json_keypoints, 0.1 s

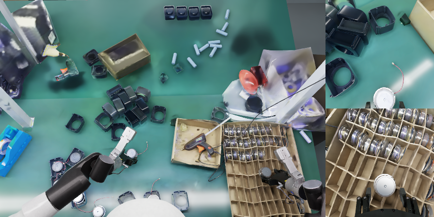R 320 -498 92, 46 18 -87, 36 -93 0, 57. L 428 95 44, 44 -30 -85, -56 -83 0, 58. Camera 76 -25 1269, 43 -3 -90, -3 -100 2
{"right": {"points": [264.1, -519.7, 196.5, 305.9, -461.8, 92.6, 333.8, -533.7, 92.4]}, "left": {"points": [375.5, 130.1, 146.1, 406.3, 62.1, 44.3, 449.9, 127.3, 44.2]}}

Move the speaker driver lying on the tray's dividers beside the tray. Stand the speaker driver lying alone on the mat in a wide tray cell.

{"right": {"points": [269.0, -517.1, 189.4, 311.0, -458.9, 85.7, 338.9, -530.8, 85.4]}, "left": {"points": [380.3, 127.3, 139.1, 411.5, 59.4, 37.4, 454.8, 124.0, 37.4]}}
